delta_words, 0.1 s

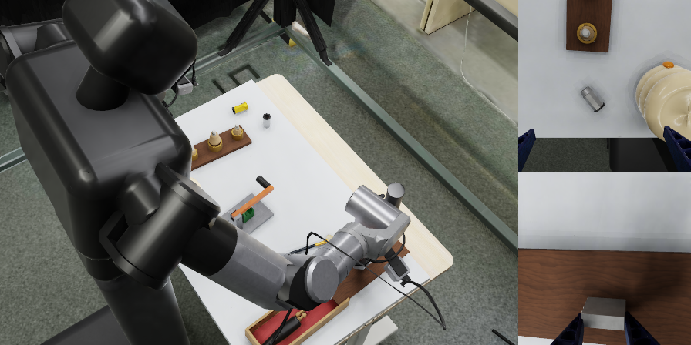R 256 1310 636, 11 99 8, -78 14 -61, 32. L -240 1174 919, 14 99 10, 58 0 -82, 103. Camera 1369, 0 83 56, 100 0 0

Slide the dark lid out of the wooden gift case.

R right 5 away 3 tipaway 0 close 2 L right 0
